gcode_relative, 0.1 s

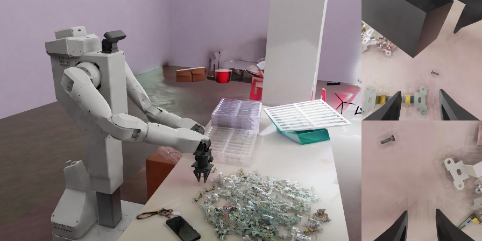R 686 -144 28, 0 -1 -100, 99 -14 0, 31. L 666 -19 45, 36 -63 -69, -87 -50 0, 42. Base. Camera 1059 -1595 912, -30 89 -34, 95 32 0

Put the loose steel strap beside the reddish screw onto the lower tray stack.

T1 G91 G1 X0.0 Y0.0 Z0.0 A0.0 B0.0 C0.0 S31.2
T2 G91 G1 X0.7 Y-0.2 Z-0.5 A-0.1 B-0.2 C-0.1 S42.9
